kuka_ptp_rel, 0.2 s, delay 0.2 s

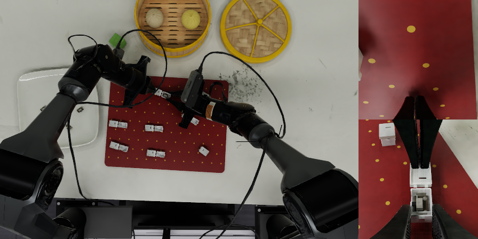R joints 24 123 -60 -67 -41 33, 365 27 26, 28 81 -51, 94 -33 0, 15. L joints -17 126 -91 -32 62 -70, 386 90 20, -12 -45 -89, 95 -32 3, 0. Camera 267 6 696, 5 0 -100, 3 -100 1

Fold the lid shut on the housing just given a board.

R: GRIP(6.0)
L: PTP_REL {A1 -0.06, A2 -0.94, A3 0.23, A4 0.30, A5 0.02, A6 -0.22}
